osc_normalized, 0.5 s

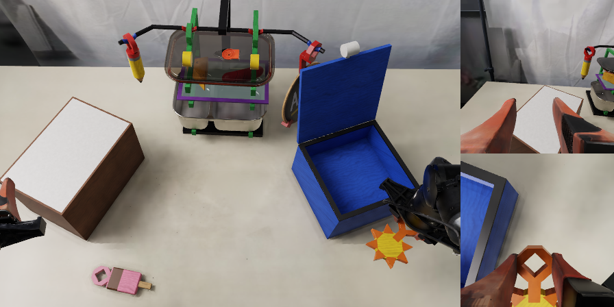R 246 -362 131, 10 -16 -98, -77 -64 3, 38. L 222 321 325, 98 14 -15, 14 -99 -1, 39. Camera -20 -20 849, 50 0 -86, 1 -100 0

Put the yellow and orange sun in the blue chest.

[0.236, 0.174, 0.132, 0.000, 0.007, 0.520, 0.51, -0.087, 0.026, 0.007, 0.008, -0.001, 0.036, 0.24]
